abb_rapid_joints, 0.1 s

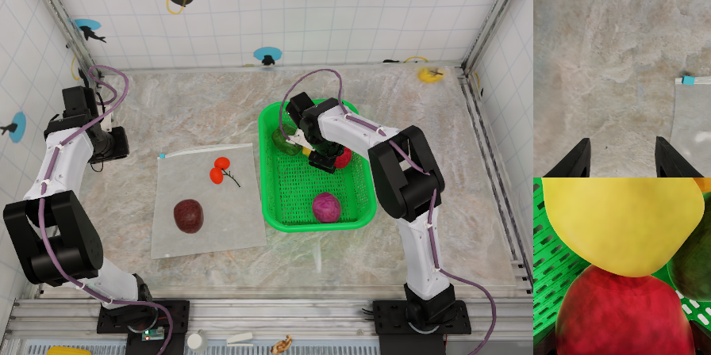R joints 31 124 94 -55 25 -31, 404 -146 50, 28 -33 -90, 82 -41 41, 71. L joints 13 90 69 -43 0 1, 365 396 143, 44 11 -89, 23 -97 0, 34. Camera -177 -10 947, 50 4 -87, 1 -100 -4
T_ROB_R: MoveAbsJ [31.0,124.1,93.9,-55.4,24.7,-31.5], vmax, fine, tool0;
T_ROB_R: g_MoveTo 70.6;
T_ROB_L: MoveAbsJ [12.9,89.5,68.7,-42.6,-0.1,0.7], vmax, fine, tool0;
T_ROB_L: g_MoveTo 34.1;

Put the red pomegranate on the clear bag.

T_ROB_R: MoveAbsJ [33.7,121.3,101.8,-66.3,24.9,-29.7], vmax, fine, tool0;
T_ROB_R: g_MoveTo 45.0;
T_ROB_L: g_MoveTo 33.7;
